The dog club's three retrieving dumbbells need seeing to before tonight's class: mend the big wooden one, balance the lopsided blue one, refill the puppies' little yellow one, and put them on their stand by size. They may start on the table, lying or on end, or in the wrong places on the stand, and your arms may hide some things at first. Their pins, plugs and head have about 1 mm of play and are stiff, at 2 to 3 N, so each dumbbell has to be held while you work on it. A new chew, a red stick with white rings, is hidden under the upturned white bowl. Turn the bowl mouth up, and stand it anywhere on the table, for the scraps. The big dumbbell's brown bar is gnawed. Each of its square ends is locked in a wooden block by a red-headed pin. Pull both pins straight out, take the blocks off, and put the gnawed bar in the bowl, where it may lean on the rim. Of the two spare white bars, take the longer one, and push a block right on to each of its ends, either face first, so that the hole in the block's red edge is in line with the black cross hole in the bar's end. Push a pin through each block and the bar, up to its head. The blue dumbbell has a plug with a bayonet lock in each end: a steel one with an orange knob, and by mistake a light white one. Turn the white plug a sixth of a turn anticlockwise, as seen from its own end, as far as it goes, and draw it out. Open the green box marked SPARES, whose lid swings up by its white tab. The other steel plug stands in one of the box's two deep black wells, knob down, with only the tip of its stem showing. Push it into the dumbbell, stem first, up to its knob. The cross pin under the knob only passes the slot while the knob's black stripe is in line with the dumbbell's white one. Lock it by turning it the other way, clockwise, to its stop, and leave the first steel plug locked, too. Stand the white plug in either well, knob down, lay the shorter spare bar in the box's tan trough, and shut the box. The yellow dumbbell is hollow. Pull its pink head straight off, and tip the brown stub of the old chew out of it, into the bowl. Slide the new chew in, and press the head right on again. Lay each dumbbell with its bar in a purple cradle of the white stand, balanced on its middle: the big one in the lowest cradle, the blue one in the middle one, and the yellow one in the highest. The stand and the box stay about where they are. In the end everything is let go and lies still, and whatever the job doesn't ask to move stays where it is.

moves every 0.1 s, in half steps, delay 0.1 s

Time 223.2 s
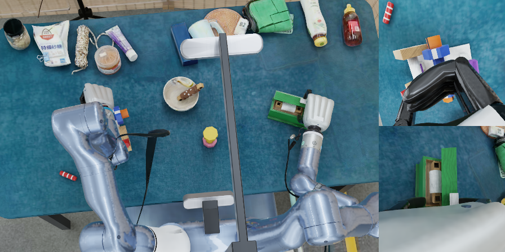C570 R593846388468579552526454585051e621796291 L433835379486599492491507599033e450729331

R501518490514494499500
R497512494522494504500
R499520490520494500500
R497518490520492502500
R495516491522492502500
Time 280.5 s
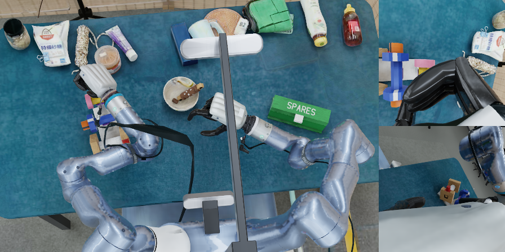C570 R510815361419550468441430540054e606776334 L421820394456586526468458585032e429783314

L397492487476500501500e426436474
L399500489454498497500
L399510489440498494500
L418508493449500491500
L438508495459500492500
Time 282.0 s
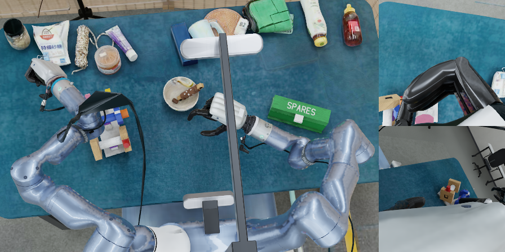C570 R510815361419550468441430540054e606776334 L392822390459589482467505594032e413763309

hold
hold
hold
hold
hold
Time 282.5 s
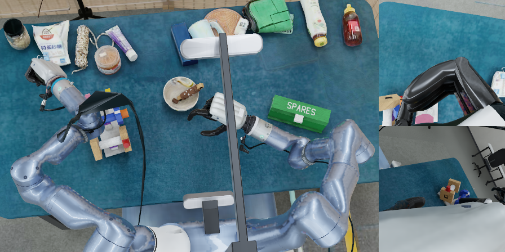C570 R510815361419550468441430540054e606776334 L392822391459589482467504594032e413763309

done
